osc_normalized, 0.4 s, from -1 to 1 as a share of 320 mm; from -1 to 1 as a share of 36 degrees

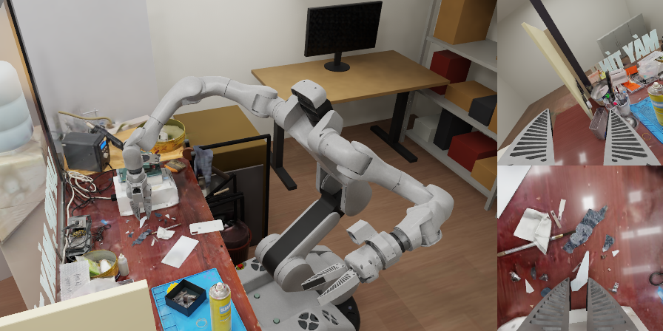R 546 -378 33, 0 0 -100, 94 -35 0, 28. L 400 555 410, 95 -11 -29, -25 -82 -52, 99. Base. Camera 911 1076 1275, -43 -70 -56, -85 52 0

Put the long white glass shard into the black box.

[0.001, 0.001, 0.076, 0.000, 0.000, 0.000, 0.56, 0.000, 0.000, 0.000, 0.000, 0.000, 0.000, -0.67, 0.000, 0.000, 0.000]
